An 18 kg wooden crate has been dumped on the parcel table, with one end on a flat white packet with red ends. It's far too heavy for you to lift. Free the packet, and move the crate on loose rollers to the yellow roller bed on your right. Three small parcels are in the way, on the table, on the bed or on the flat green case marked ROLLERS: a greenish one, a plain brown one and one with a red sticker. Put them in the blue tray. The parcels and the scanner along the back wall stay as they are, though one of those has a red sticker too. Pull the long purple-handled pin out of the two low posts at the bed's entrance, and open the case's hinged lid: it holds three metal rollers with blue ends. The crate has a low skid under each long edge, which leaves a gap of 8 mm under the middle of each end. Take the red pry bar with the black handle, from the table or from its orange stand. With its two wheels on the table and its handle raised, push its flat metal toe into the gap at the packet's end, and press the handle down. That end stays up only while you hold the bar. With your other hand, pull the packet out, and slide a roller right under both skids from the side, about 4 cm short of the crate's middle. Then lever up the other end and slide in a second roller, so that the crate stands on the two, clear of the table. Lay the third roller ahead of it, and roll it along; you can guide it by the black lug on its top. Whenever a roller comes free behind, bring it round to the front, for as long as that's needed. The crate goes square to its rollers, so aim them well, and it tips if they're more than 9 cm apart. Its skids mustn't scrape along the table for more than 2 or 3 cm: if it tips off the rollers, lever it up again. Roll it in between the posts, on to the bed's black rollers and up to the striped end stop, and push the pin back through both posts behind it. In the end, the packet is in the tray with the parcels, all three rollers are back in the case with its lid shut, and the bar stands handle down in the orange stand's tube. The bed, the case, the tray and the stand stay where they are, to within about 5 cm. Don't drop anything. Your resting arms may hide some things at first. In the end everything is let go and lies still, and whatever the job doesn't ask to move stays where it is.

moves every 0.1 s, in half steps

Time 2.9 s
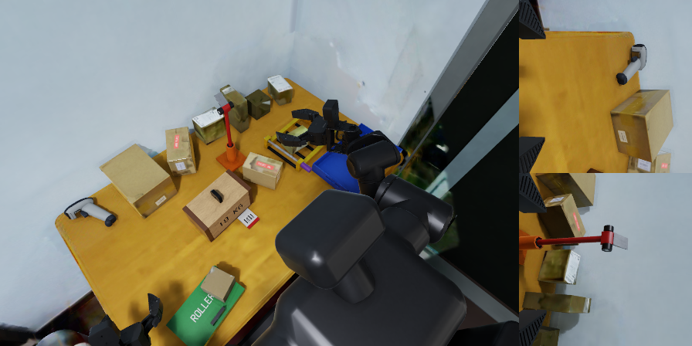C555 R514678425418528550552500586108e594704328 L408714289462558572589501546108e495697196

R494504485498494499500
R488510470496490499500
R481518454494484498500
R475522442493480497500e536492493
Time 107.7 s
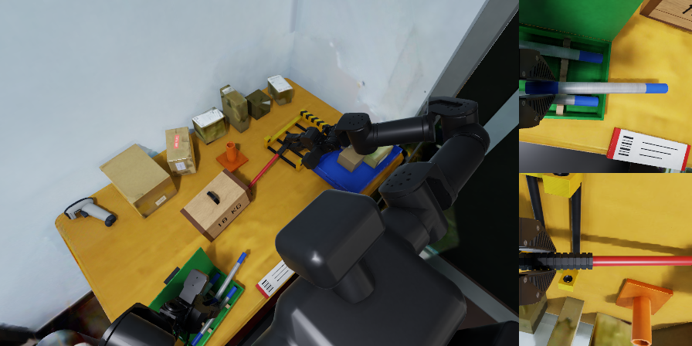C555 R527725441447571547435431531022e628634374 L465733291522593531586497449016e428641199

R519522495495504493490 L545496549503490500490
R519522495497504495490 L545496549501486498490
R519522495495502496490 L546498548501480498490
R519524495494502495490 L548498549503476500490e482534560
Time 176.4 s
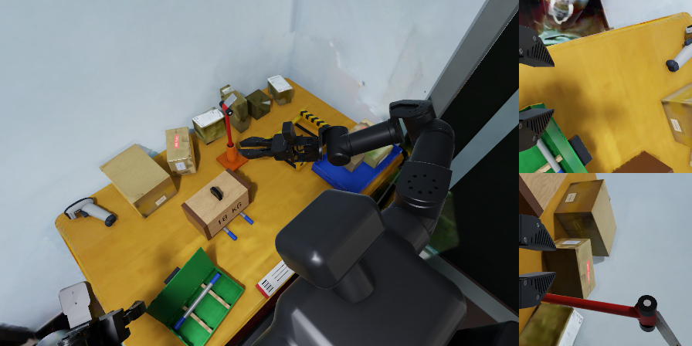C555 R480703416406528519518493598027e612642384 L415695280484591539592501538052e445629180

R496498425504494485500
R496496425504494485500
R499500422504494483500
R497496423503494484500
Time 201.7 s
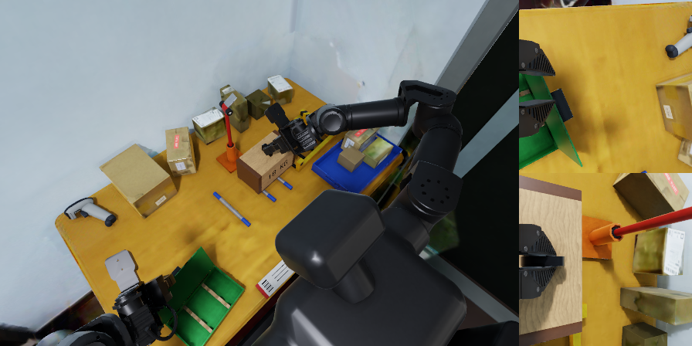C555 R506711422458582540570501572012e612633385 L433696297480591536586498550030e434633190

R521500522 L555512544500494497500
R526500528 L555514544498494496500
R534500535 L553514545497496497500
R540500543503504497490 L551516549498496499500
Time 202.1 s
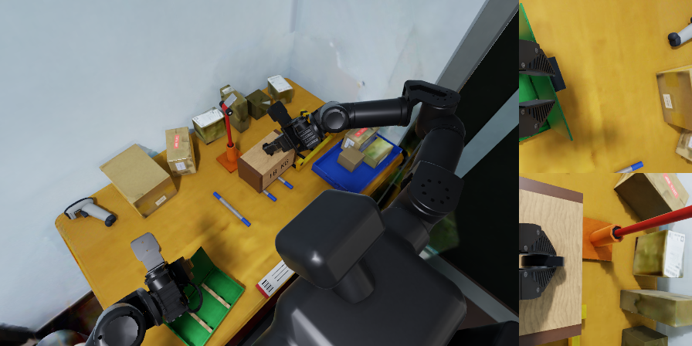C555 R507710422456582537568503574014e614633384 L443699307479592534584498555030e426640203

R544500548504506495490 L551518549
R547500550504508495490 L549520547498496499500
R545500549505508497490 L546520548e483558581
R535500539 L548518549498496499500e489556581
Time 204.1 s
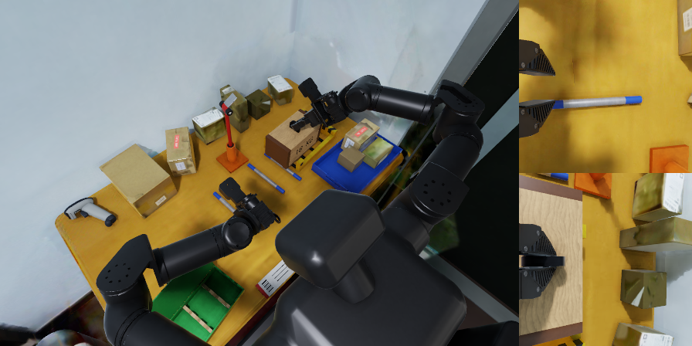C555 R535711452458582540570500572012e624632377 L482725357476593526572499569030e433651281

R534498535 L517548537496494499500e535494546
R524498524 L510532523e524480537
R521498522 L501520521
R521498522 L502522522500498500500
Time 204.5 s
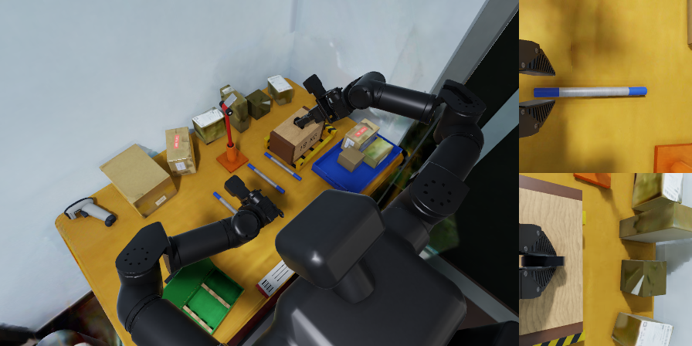C555 R539711457458582540570500572012e624632377 L485732362476594525571500570030e438650287

R518498519 L506516515
R519498521 L500508503e508486512
R519498521 Le504480511
R514498514 L496498502
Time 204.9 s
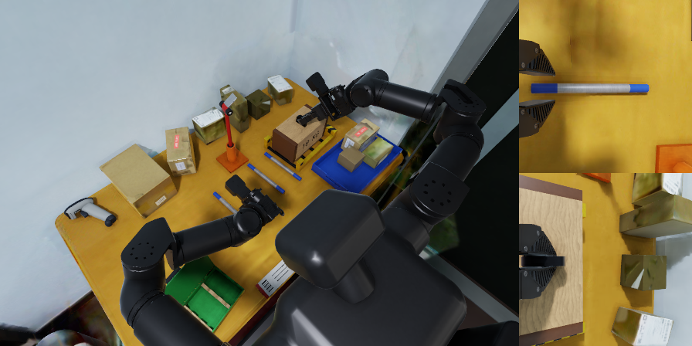C555 R542711459459582540570500571012e624632377 L485734363476594524571500571030e440649289

R513498513
R513498513
R513498513
R514498514 Le504484508
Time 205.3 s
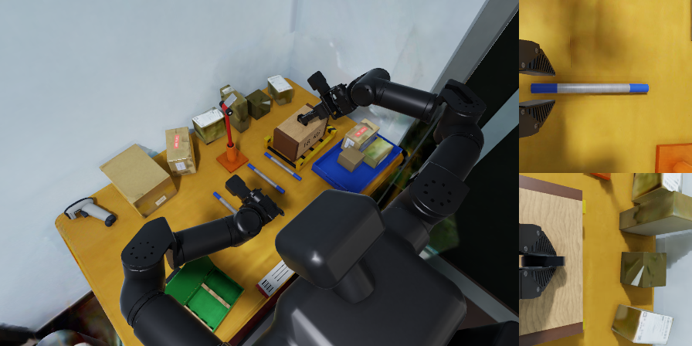C555 R543711461459582540570500572012e624632377 L485734363476594524571500571030e440648290

R514498514 Le504482508
R514498514
R513498513
R513496513
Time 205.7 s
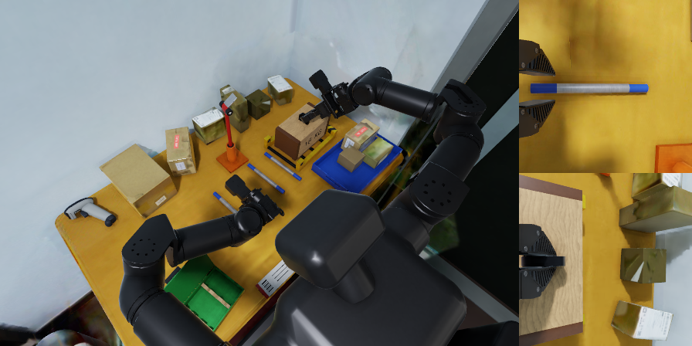C555 R545711462459582540570500571012e624632377 L485734363476594524571500571030e440646290

R510496510
R508498506
R505498504
R505498504
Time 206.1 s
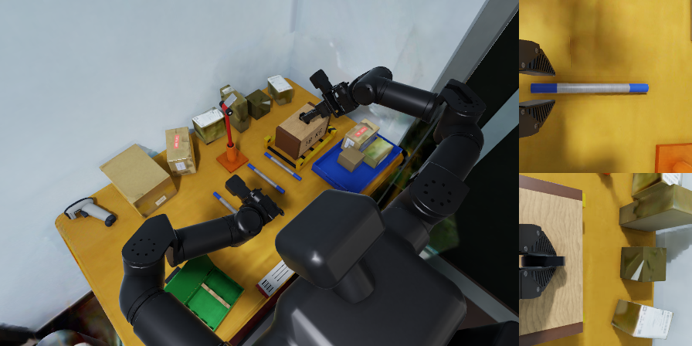C555 R545711463459582540570500571012e624632377 L485734363476594524571500571030e440646290

R505496504
R505496504
R505498504
R505498504
R505498504500500500536 L500514500
R505496504500500500536 L500528500
R503496505500502500530 L498540499
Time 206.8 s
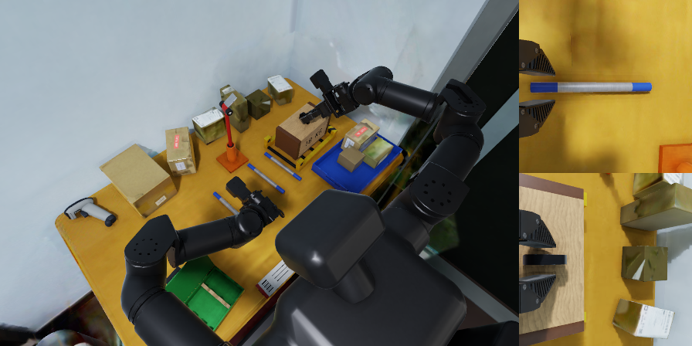C555 R546711463459582540570500571039e625632377 L485737363476594524571500570030e441648291

R502496504500502500513 L498542499
R505482497 L498540499
R509470492 L497534500
R515446484 L497526500
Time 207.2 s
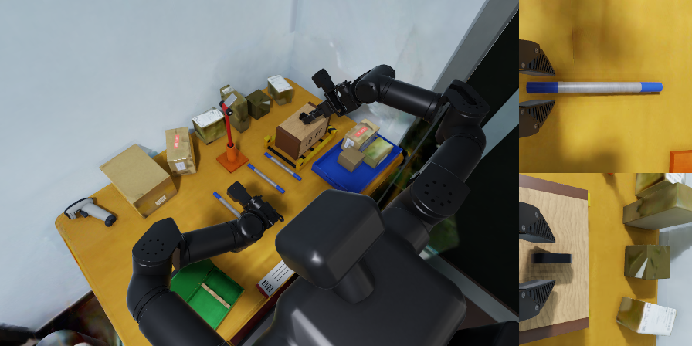C555 R548709461460583539571500571047e626632376 L485744363476594524571500571030e442652291

R520434475 L497520500e504524495
R513446484 L497512500e502522494
R494476472503498503482 L497506497498496499470
R483500451502498501482 L497502500500498500470
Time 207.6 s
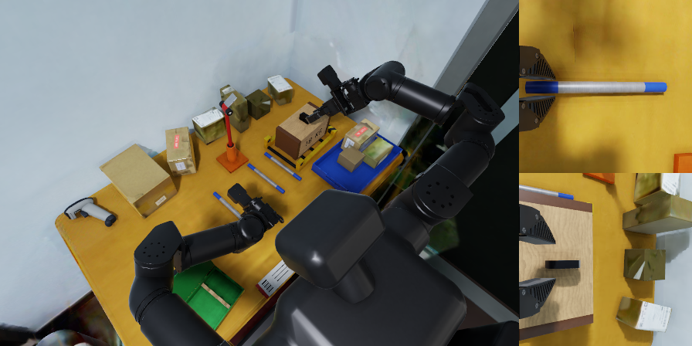C555 R550702455460582540570500571038e631632371 L486746363476594524571500571018e443654290

R478508438499496502486 L497502500499498502480
R480518435497496500495 L496502499499498502485
R480522435497498497500 L497502500500498500485
R479524434497496495500 L497502500500500500485
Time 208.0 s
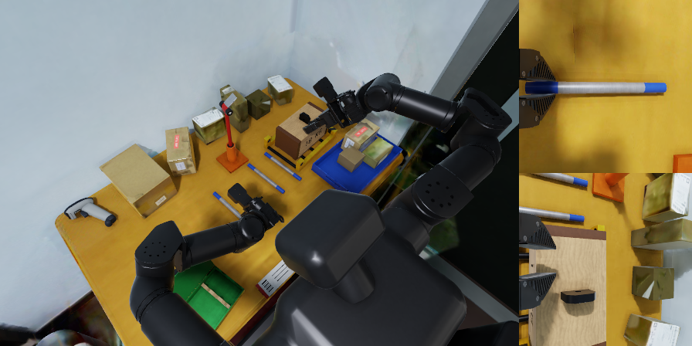C555 R545705442460583538569500572030e634633369 L486746363476594524570500571016e443654291

R475522436498496496500
R475524436498496496500
R476526434496494492500
R475524436496494492500
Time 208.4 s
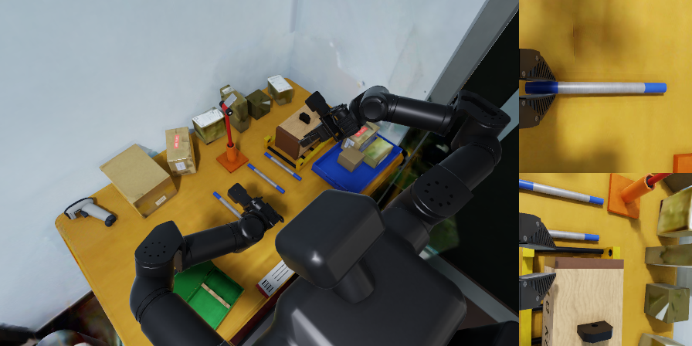C555 R540710429463585536567498574030e634633369 L486746363476594524570500571016e443654291

R471524438498496493500
R472528439495496493500
R468532441495496493500
R467534445495498493500
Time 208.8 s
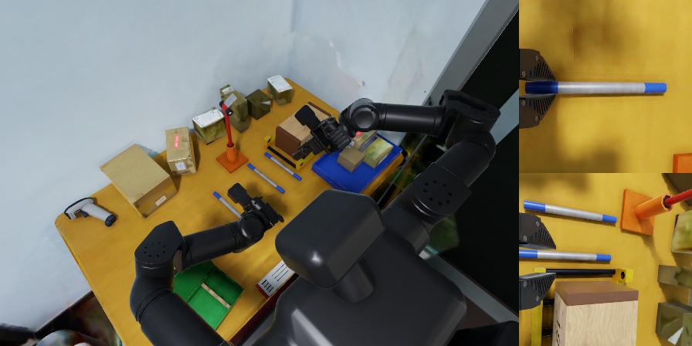C555 R534715418466588534566497575030e630633372 L486746363476594524570500571016e443655290

R465540444492500494500 Le498510493
R465542451492500494500 Le498510493
R464544453491500492500
R465542457491502495500
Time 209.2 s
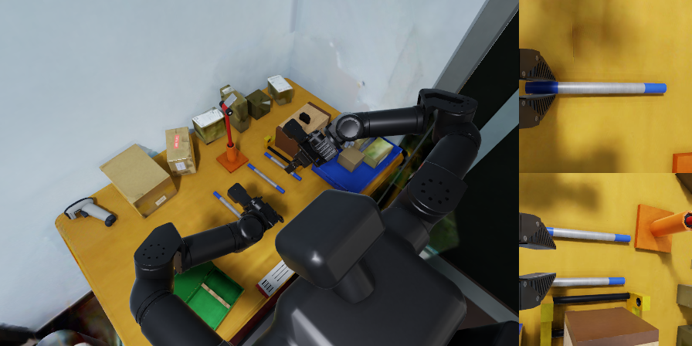C555 R527723408470591529567498574030e622634378 L486746364476594524571500571016e443656290

R479528475495502496500
R486524479495500496500
R481522479495502496500
R482524478
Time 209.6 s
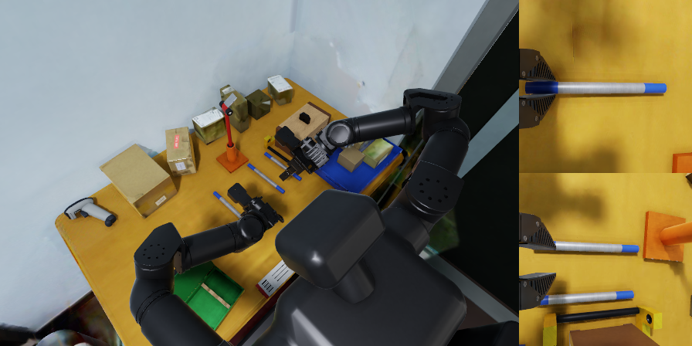C555 R523728403473593527568499573030e617635382 L486746364476594524570500571016e443656290

R485520483497500497500e482518509
R492514488e492518504
R488506493
R489506494497500500500
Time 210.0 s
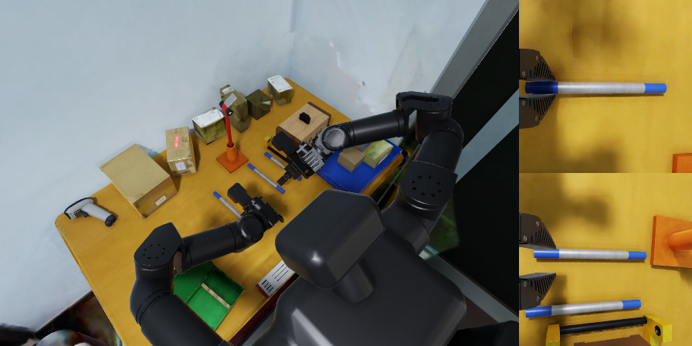C555 R521732400475594525568499573030e614637383 L485746364476594524570500571016e443656290

R488504496
R487502497
R488504496500502500500
R491506495
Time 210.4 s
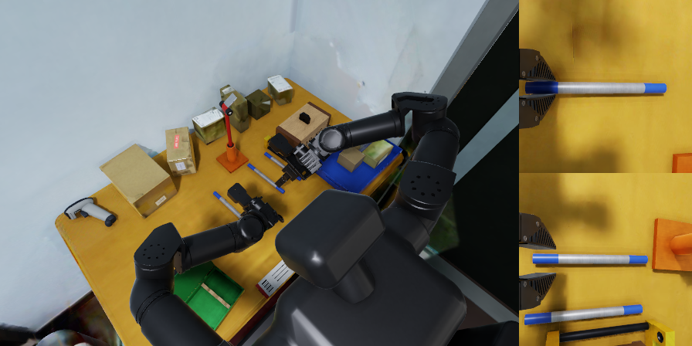C555 R519733399475594524569500573030e612638384 L485746364476594524570500571016e443656290

R493504497
hold
hold
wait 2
R500514500 L498484499
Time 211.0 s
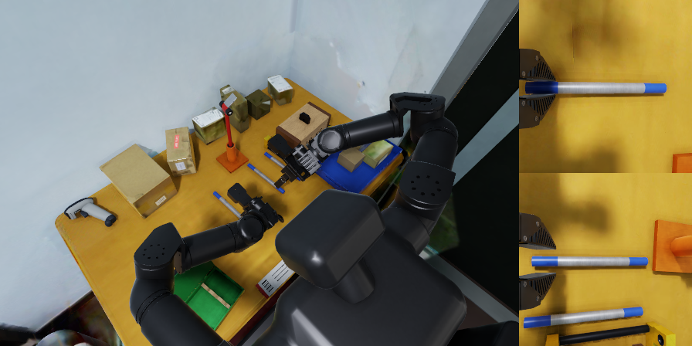C555 R519733399475594524569500572030e611639385 L485746363475594523570501571016e442655289

R499528502 L498470499
R503540497 L503448497503508497490
R501542498498502499500 L505436494505516497490
R503538497 L499454482507526495490
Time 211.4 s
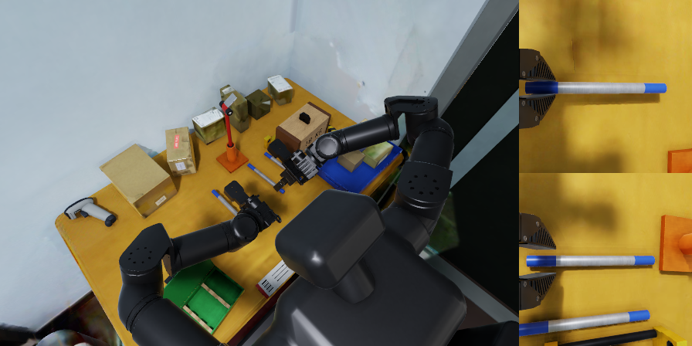C555 R519740399475594524570500572030e609641385 L484738360479594525575500566016e437650286

R503534497 L501474470506536492490
R503526497 L494486462505540491490
R503520497 L496484463506540492490
R500510500500500500470 L494484462505538494490
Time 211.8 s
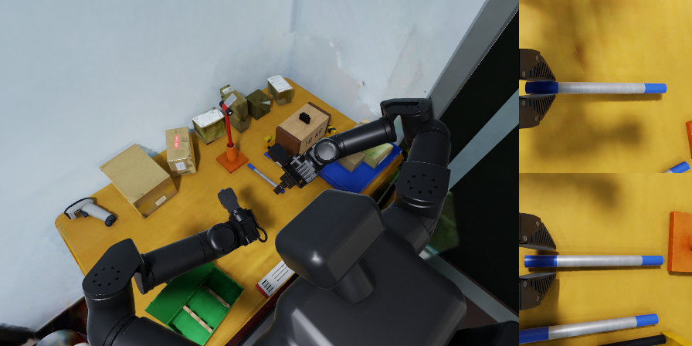C555 R519745399475594524570500572025e608642385 L483736352493595531590493543016e427644274

R500506500498500499470 L497486462503540493490
R500502500500498500480 L493486464506538492490e471480438
R501500498500498500485 L490486461506536492490e473486437
R501502498500500500485 L492486455503536493490
